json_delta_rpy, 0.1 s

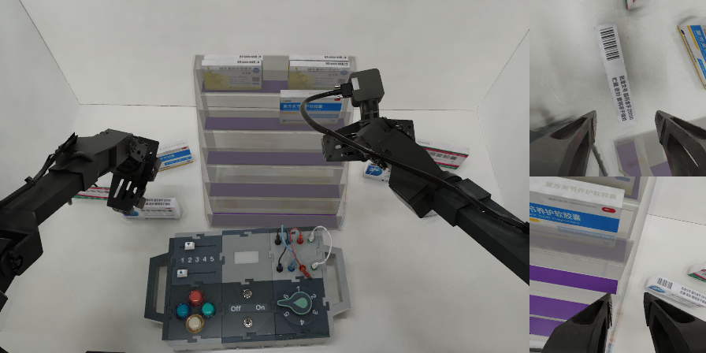R 446 -148 257, 64 4 -77, 18 -98 10, 27. L 385 269 140, 12 8 -99, 96 -25 9, 50. Camera 14 7 862, 49 2 -87, 3 -100 0

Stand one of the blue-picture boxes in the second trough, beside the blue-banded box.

{"right": {"position": {"x": -0.4, "y": -1.5, "z": -2.3}, "rotation": {"roll": 0.9, "pitch": -0.5, "yaw": -1.5}, "grip": 0.39}, "left": {"position": {"x": -0.8, "y": 2.3, "z": -3.6}, "rotation": {"roll": -0.8, "pitch": 0.9, "yaw": 1.9}, "grip": 0.76}}
